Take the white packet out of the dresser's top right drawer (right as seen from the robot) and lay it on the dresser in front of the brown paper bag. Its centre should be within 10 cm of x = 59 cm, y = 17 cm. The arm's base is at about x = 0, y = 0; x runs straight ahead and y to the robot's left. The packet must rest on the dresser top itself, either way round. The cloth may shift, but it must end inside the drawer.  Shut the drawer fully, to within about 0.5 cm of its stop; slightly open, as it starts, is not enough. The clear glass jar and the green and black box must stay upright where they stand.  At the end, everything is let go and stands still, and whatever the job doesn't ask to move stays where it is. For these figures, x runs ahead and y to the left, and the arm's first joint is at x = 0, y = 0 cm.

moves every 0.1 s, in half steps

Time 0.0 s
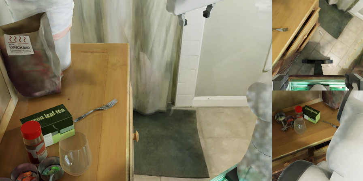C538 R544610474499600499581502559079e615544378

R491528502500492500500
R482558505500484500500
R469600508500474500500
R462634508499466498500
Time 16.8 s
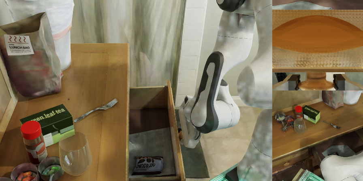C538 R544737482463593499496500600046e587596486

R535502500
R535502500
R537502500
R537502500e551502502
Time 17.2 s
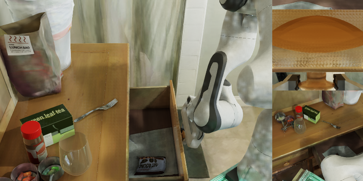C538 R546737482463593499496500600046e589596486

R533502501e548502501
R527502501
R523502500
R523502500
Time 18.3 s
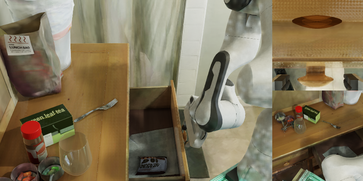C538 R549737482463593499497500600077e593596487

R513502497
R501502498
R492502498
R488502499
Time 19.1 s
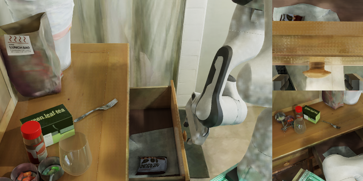C538 R550731482464593499496500600078e593588483

R491348481500502465493
R472340467500504454493
R444368447502504457482
R425396433505504462485
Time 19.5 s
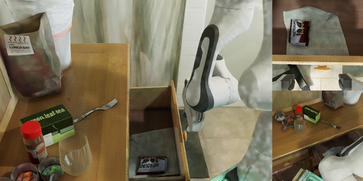C538 R546713477483599497495502600053e578564467

R423434426506504473473
R426464429504506480489
R431484435504508485473
R433494442504508487489
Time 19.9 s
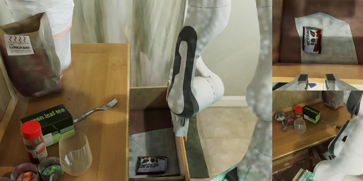C538 R534707464495600497494502600016e560555449

R434498448504506487476
R429498451503506488492
R444496476504506493500
R459496497505506497500
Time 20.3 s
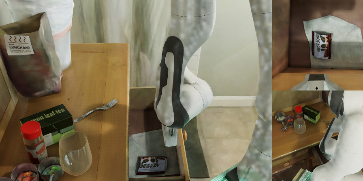C538 R527707454501600498494502600000e551554438

R477496514504508499500
R488498521504508501500
R488498521504508501500
R486498519504506501500
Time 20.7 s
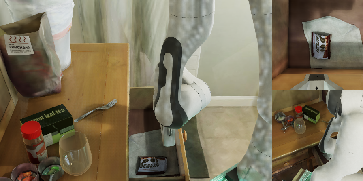C538 R526707455501600499496501600000e550554437

R486498513
R488500505
R492500500
hold
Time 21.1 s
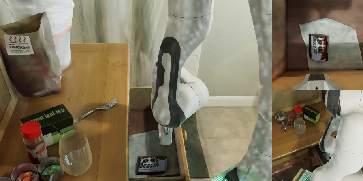C538 R524707456501600500498500600000e550554436

hold
hold
hold
hold
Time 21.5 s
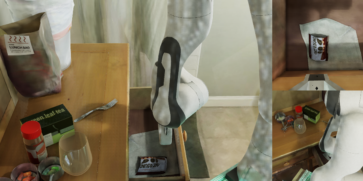C538 R524707456501600500497500600000e550554436

hold
hold
R500504500e500502506
R493508502499496502500e495508509
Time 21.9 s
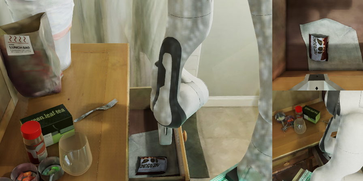C538 R524707456501600500497500600000e550554436

R483514508501494502500e488514513
R471522513503490503500e477524516
R458532517505484505500e465536521
R448544521507480506500e454550524
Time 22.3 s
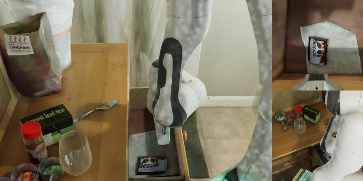C538 R521707457500600500492500600000e549555437

R443556519507476506500e442560527
R441564519508472508500e434572527
R442572515508470508500e430580526
R446578514506466508500e427586523
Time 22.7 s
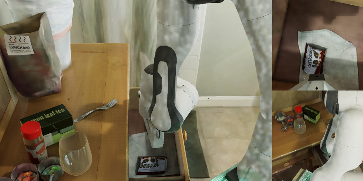C538 R513714459497600503478497597000e542562440

R453582512507462506500e428592519
R462584508505462505500e427594515
R472584504503462505500e429598507
R482584499501462504500e431598503
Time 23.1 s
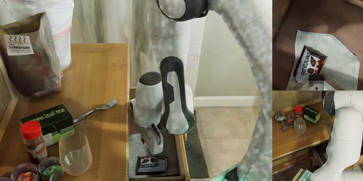C538 R509723460495600504460495591000e535571442

R491582495499464502500e436598498
R500500500500500500500
R500500500500500500500
R500494500
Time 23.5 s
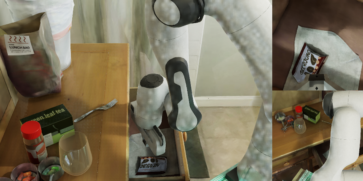C538 R511724461496600504457495590000e533574442

R496494499
R495506495499486502500
R494516492499472502500
R494528492499460502500
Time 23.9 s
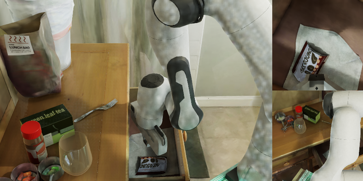C538 R511724461497600504451495587000e533574442

R492538492499454502500
R492546492498450501500
R487554486497446503500
R482558484497444503500
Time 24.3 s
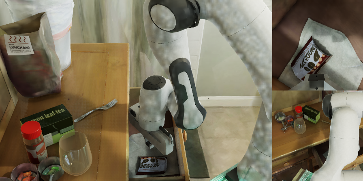C538 R514727461498600503435496576000e531577442

R476562481497442503500
R500500500500500500500
R500500500500500500500
R499496498
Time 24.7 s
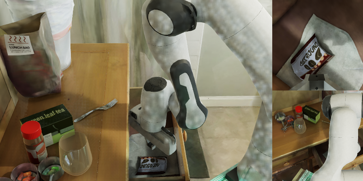C538 R515729462499600503431497572000e530579443

R497496497
R495496496
R495496496
R495502495
R498508493498504501500
R498512491
R499518489
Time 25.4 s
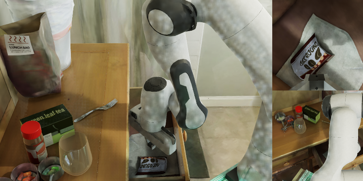C538 R515729462499600503431497572000e530579443

R499524489496506499500
R499528487496506499500e492522512
R501532488494506498500
R501534488494504498500
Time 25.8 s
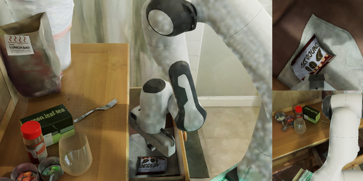C538 R515730460500600502434498575000e530580443

R502534492e491532516
R501536496
R499538496496500501500
R498536493
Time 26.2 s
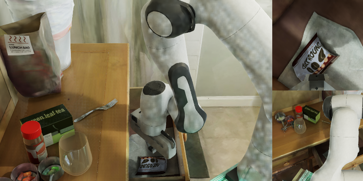C538 R516732460501600502434499575000e529581444

R494536492
R492538492
R491536489495498505500
R487536488495494505500
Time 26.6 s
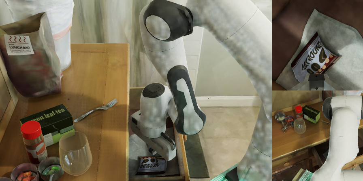C538 R516735460502600501434500575000e528584445

R485536487495492505500
R483536487496490505500
R483536487496488505500
R485536487496486505500
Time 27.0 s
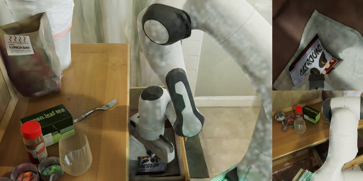C538 R514737459501600501432500574000e527586444

R487534488496486505500
R486534490496484507500
R488536492496484507500
R490534493496484505500
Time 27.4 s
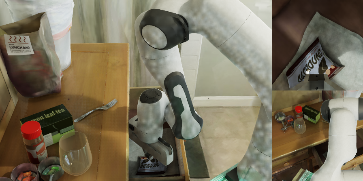C538 R513740458500600500429500571000e525589444

R491536493498486506500
R493536494498488506500
R495536495498490506500e487540503
R497538497499492504500e490540506
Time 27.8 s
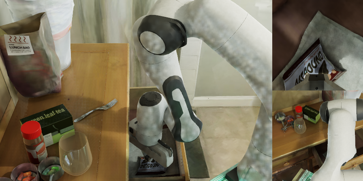C538 R512742458500600501427499569000e524592443

R497538497497494503500
R497536495497494503500
R497536497496496505500
R496538499496496505500
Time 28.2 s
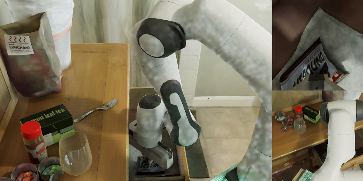C538 R512745458500600501427500568000e523594443

R495538496496496505500
R495538496496496505500
R495540496496496505500
R495538496496496505500
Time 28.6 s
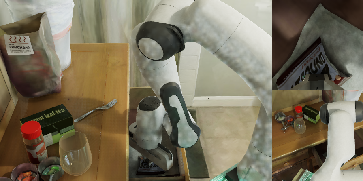C538 R512747458501600501426500568000e523596443

R495534496496496505500
R500500500500500500500
R500500500
hold
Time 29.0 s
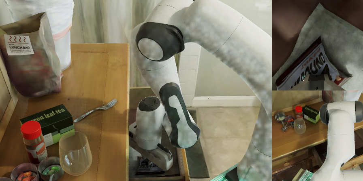C538 R512747458501600501426500568000e523596443

hold
R503502497
R503502497
R503502497
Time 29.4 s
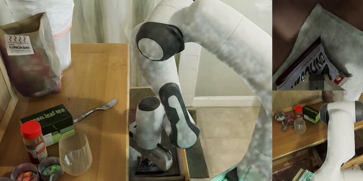C538 R512747458501600501427500568000e523596443

R503502497
R503502497
R503502497
R503502497
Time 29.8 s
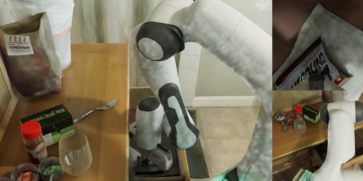C538 R512747458501600501426500568000e523596443

R503500497
R503500497
R503500497
hold
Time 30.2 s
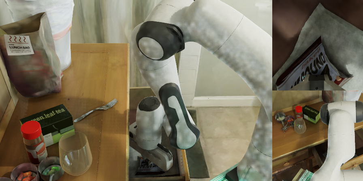C538 R512747458501600501426500568000e523596444

hold
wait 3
Re488512482
Re474526459
R499502504
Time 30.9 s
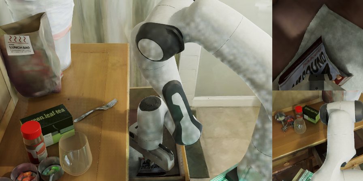C538 R514746457502600500426501567000e523596443

R492506508
R488512505
R494514498
R499508502
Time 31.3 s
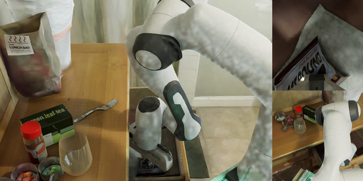C538 R512747457501600501426500568000e520598438

R503504503
R503502503
R503500503
hold
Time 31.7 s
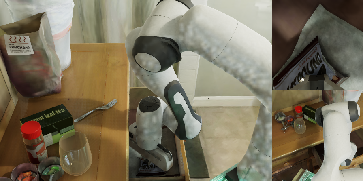C538 R512747458500600500426500568000e520600439

R503502503
R503504503
R499504516499514502500
R495504532498528506500
R491504547500540508500
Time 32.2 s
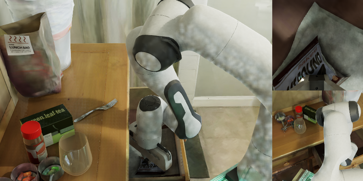C538 R512747460500600501431499573000e520600440

R488504557499548512500
R486506556497554512500e540500572
R483508551496554513500e541500574
R484508548495556511500
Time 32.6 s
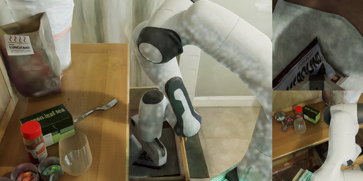C538 R511747468495600501449496586000e524600448

R488506549496556507500
R490504549497554503500
R494500552498556499500
R495498555499556498500
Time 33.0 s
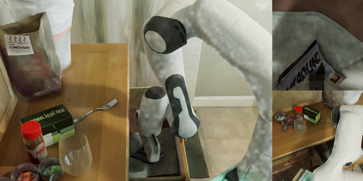C538 R510748475490599501478497597000e530600457

R497496555499556496500
R497494555499556496500
R499494554497556497500
R500494552497556497500
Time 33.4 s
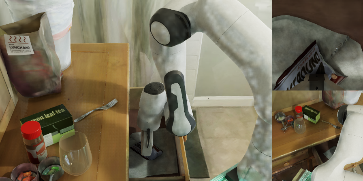C538 R509748483489599503505498600000e535599463

R500494550495556496500
R500492550495556496500
R500492550495556496500
R501492548494556498500
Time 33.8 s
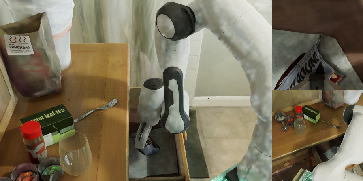C538 R509748490489599504532500595000e540599467

R499492548494556498500
R500492546494556498500
R500494546494556498500
R498496543494556500500
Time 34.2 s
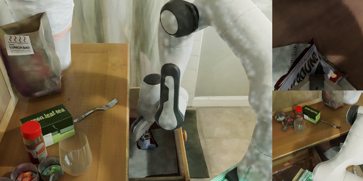C538 R509748498490599506557501582000e543599470

R498498543494554500500
R496500543493554502500
R497502541493554502500
R494504527494540500500
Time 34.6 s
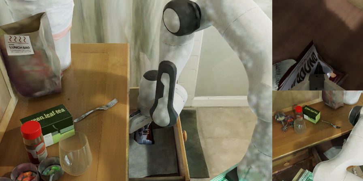C538 R510748505490599507577503564000e545600472

R495506524494536500500
R494506521492534500500
R494506521491534502500
R496506515494526500500
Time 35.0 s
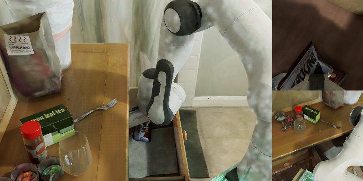C538 R509748509490599508586504551000e546601473

R498506514494522500500
R499506512494522500500
R498506514494524500500
R499506516494526500500
